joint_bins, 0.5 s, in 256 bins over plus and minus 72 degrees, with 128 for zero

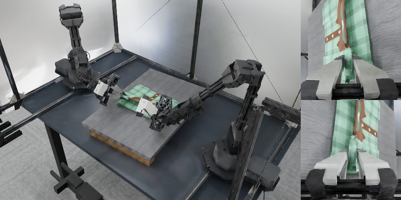R joints 34 -4 49 -81 52 68, -49 -108 146, 44 73 -53, 68 11 72, 12. L joints -33 6 37 78 59 -66, -55 78 142, 55 -65 -52, -67 3 -74, 12. Camera -827 -729 989, 60 50 -62, 64 -77 0

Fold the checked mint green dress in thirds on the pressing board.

131 134 128 124 132 133 0 126 133 128 130 130 125 0
